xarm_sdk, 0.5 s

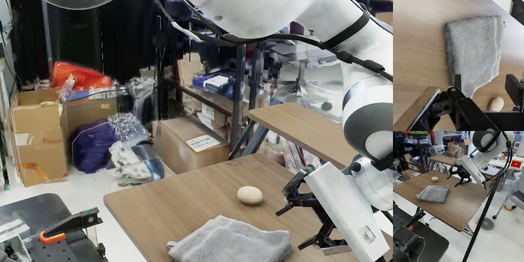R 611 -83 123, -25 63 -74, -23 70 68, 58. Camera 142 -596 592, 45 80 -40, 87 -49 0
arm.set_servo_cartesian([610.6, -83.1, 122.8, 137.5, -1.8, -160.1])
arm.set_gripper_position(558)

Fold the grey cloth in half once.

arm.set_servo_cartesian([618.2, -80.6, 112.2, 135.0, -0.1, -159.5])
arm.set_gripper_position(557)
